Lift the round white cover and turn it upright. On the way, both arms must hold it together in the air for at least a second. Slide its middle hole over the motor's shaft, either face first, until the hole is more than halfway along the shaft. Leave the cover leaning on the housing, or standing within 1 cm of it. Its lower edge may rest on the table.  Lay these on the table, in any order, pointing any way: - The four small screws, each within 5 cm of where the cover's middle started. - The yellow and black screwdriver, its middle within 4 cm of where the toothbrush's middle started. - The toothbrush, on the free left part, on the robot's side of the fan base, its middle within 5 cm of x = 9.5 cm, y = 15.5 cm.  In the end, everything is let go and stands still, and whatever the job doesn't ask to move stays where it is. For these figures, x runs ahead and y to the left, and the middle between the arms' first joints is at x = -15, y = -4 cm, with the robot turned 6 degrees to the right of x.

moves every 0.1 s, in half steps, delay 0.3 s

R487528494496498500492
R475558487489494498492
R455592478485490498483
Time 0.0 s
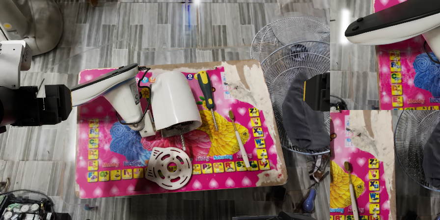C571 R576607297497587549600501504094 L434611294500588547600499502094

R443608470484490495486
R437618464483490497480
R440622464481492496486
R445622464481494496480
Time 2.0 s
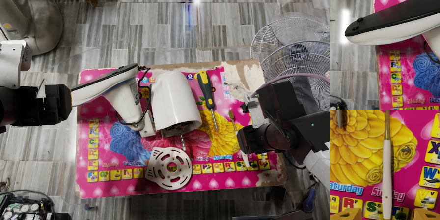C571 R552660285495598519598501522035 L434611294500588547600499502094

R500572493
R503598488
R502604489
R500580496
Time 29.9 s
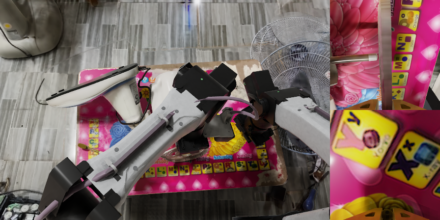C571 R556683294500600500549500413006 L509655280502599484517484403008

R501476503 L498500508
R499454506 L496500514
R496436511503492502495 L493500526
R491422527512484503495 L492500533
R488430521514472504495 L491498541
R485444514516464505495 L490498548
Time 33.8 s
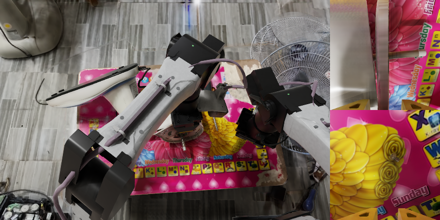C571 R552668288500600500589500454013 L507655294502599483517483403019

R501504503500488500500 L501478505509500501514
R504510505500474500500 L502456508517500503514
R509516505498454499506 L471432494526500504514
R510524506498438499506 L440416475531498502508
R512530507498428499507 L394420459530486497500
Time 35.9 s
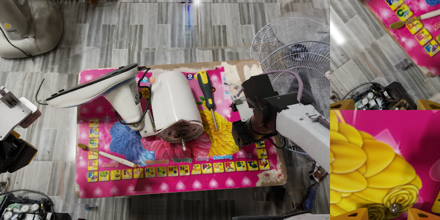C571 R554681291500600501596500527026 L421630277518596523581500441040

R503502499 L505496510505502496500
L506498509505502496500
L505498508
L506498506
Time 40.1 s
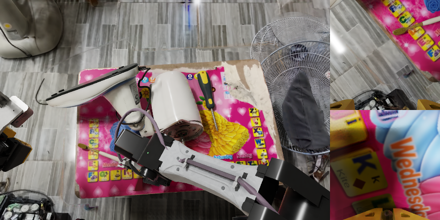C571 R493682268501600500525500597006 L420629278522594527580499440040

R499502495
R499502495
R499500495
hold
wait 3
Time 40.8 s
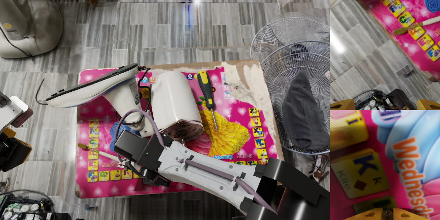C571 R493683268501600500525500597006 L420629278522594527580499440040

R500500500500500500516
R500500500500500500516
R500500500500500500512
hold
hold
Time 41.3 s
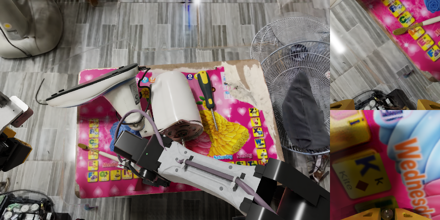C571 R493683268501600500525500597014 L420629278522594527580499440040

hold
R502474497
R503448495
R505416496
R497384505506504513500
R528374519509516520500
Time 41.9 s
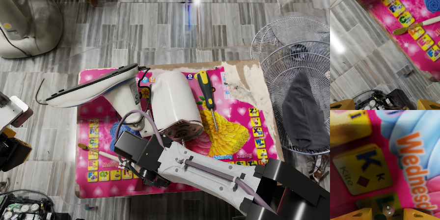C571 R496683266506600497525501597020 L420629278522594527580499440040

R564384529510526522500
R604404533507536519500
R631426527502540513500
R633440536498544511500
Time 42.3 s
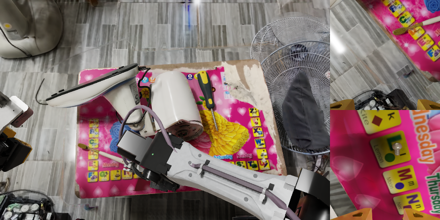C571 R502668266504600498530501595020 L420629278522594527580499440040

R628446551499546513500
R607462581499552513500
R592474602498556515500
R564484625498560515500
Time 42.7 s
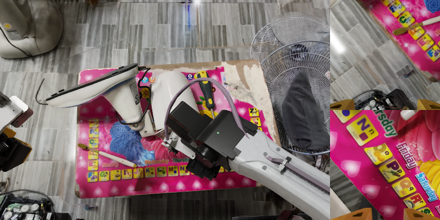C571 R523658271502600497552502585020 L420629278522594527580499440040

R543492645501562514500
R514506651501558514509
R494516653501558514509
R465526652502550513514
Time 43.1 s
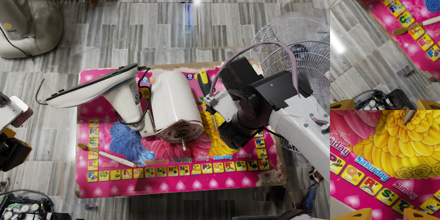C571 R541657291497600494581506558020 L420629278522594527580499440040

R446534647504546512510
R441532628505538510512
R443526613504534509508
R454512584505524508507
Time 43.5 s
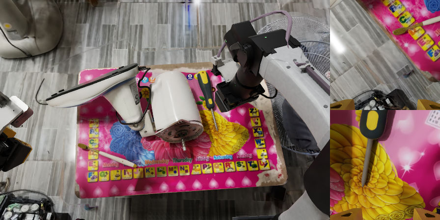C571 R538664315492599493593510535038 L420629278522594527580499440040

R461504561505518508500
R478494533505512508500
R486488524506508506500
R490486517506504506500
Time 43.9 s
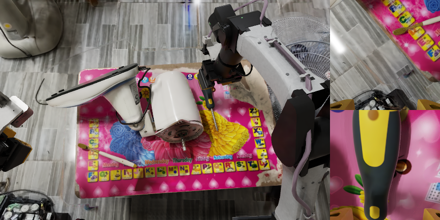C571 R532670329490599494597511522049 L420629278522594527580499440040

R491486515506502506500
R491486515504500505500
R492486514504500505500
R493490512504500505500
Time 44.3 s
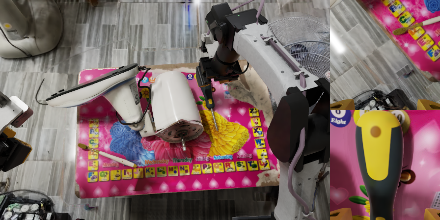C571 R531671330490599495598511519049 L420629278522594527580499440040

R495496504
hold
hold
hold
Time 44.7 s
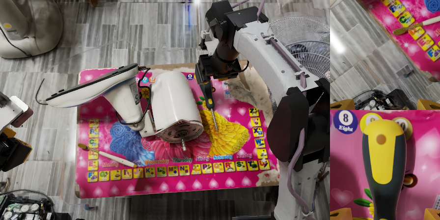C571 R530669332488599496597513519049 L420629278522594527580499440040

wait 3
R497522501
R495546501
R493564496
R495578481490502497500
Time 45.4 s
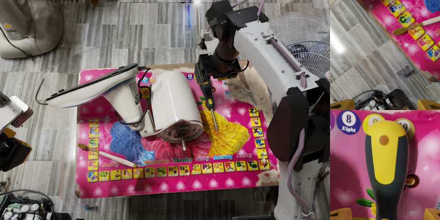C571 R530669332487599497597513519049 L420629278522594527580499440040

R497570475489502496500
R497556477490502497500
R500538481494500499500
R500532484
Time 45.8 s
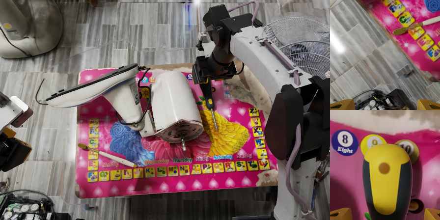C571 R528676334486599500597513519049 L420629278522594527580499440040

R501526482494500499500
R504522481493500496500
R504522481493500496500
R504522481495500497500
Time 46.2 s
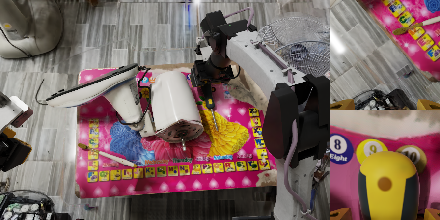C571 R528680334486599499597514519049 L420629278522594527580499440040

R504520481495500497500
R504520481493500496500
R503510488
R502506492
R503506495
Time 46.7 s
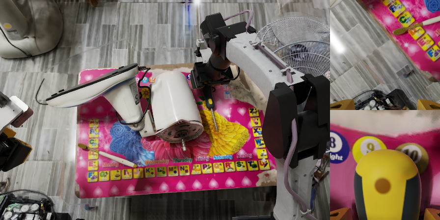C571 R528682333487599498597513519049 L420629278522594527580499440040

R505506496
R504504498
hold
hold
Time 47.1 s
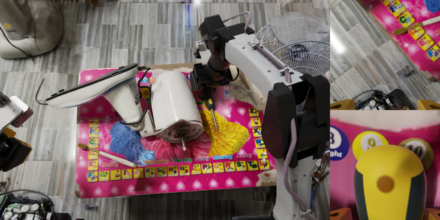C571 R527682332487599497597513518049 L420629278522594527580499440040

hold
R500500500500500500460
R500500500500500500460
R500500500500500500466
R500500500500500500466
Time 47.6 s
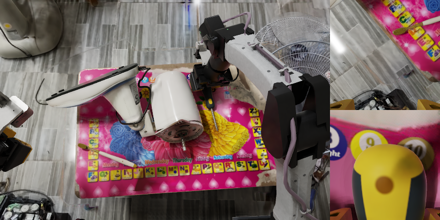C571 R528682332487599497597513518042 L420629278522594527580499440040

R500500500502500501466
R510480503
R519462504
R543438491
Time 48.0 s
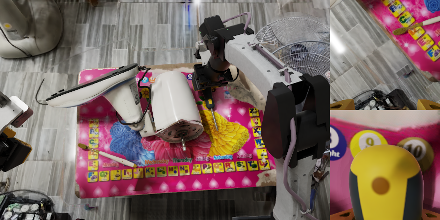C571 R528682332487599497597513518035 L420629278522594527580499440040

R558416486507498504490
R571418452511498504490
R571424417516498505490
R563440396519496504490
R557456390516496505490
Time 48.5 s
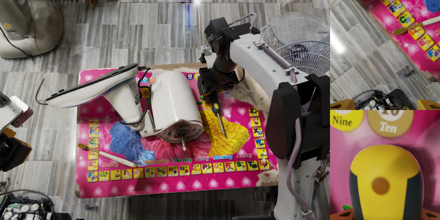C571 R536680324489599489598512516035 L420629278522594527580499440040

R544486412514496504490
R536512440514496504490
R520522475514496504490
R511518490510496503490
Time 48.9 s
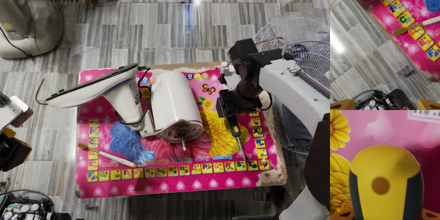C571 R544676305489599491598512517035 L420629278522594527580499440040

R505500508512498503490
R504496512511498504490
R504496512510498503490
R504494512508498502490
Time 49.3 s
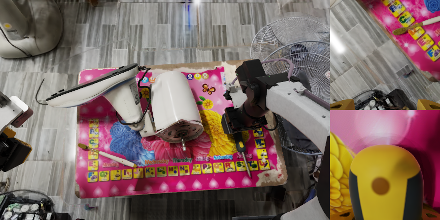C571 R548682298489599492598513518035 L420630278522594527580499440040

R504494512508498502490
R504494512508498502490
R504494512508500502490
R504494512508500502490
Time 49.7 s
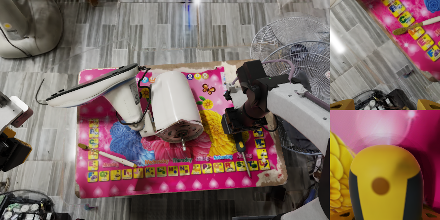C571 R548682298488599493597513518035 L420630278522594527580499440040

R505494508
R505494508
R503494507
R501494505
R502494504
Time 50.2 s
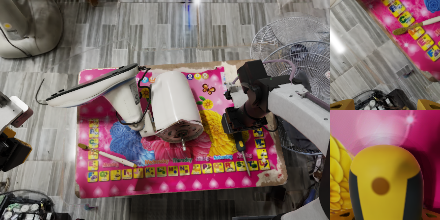C571 R548682299487599495597514519035 L420630278522594527580499440040

R502494504
R501494503
R501494503
R501494503
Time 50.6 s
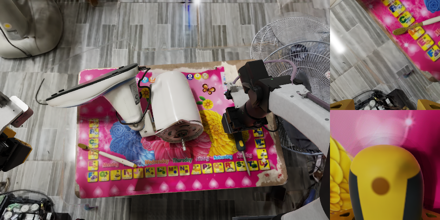C571 R548682299486599496597514519035 L420630278522594527580499440040

R499494502
R499496502
R499496502
R497496501
R497496501
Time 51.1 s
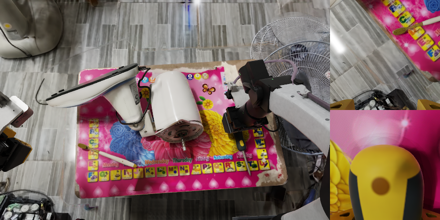C571 R548682299487599496597513519035 L420630278522594527580499440040

hold
hold
hold
hold
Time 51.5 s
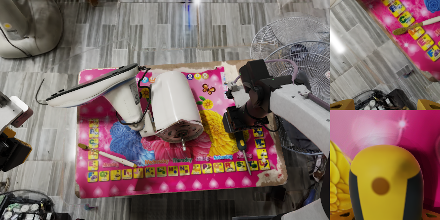C571 R548682300488599497597513519035 L420630278522594527580499440040

R497500501500500500522
R497500501500500500522
R498500499500500500519
hold
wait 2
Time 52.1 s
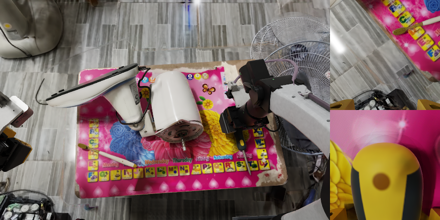C571 R548682300488599497597513519056 L420630278522594527580499440040

R503478502
R504454505
R504426521502496501500
R504406544509492501500
R498422573514468499492
R491446593514444497492
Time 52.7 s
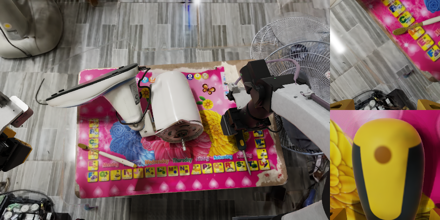C571 R549677297488599492597513518056 L420630278522594527580499440040

R486478608512426491488
R487512607506416487492
R487530602505410484488
R486532604505406484491
